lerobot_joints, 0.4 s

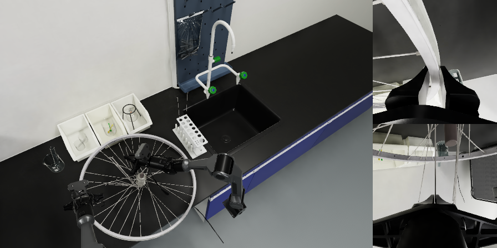R joints 40 106 -66 0 -26 10, 414 43 221, 77 63 -12, -61 78 14, 1. L joints -5 87 -58 15 35 -6, 377 304 133, 61 7 -79, 13 97 19, 14. Camera -236 142 1235, 51 -34 -79, -56 -83 0
{"right_j1.pos": 40.4, "right_j2.pos": 105.8, "right_j3.pos": -65.6, "right_j4.pos": 0.4, "right_j5.pos": -26.3, "right_j6.pos": 9.9, "right_grip.pos": 2, "left_j1.pos": -5.2, "left_j2.pos": 87.2, "left_j3.pos": -57.8, "left_j4.pos": 15.2, "left_j5.pos": 35.5, "left_j6.pos": -6.1, "left_grip.pos": 17}

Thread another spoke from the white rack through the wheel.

{"right_j1.pos": 40.9, "right_j2.pos": 106.8, "right_j3.pos": -66.5, "right_j4.pos": 1.1, "right_j5.pos": -23.2, "right_j6.pos": 9.2, "right_grip.pos": 0, "left_j1.pos": -5.2, "left_j2.pos": 87.2, "left_j3.pos": -57.8, "left_j4.pos": 15.2, "left_j5.pos": 35.5, "left_j6.pos": -6.1, "left_grip.pos": 11}
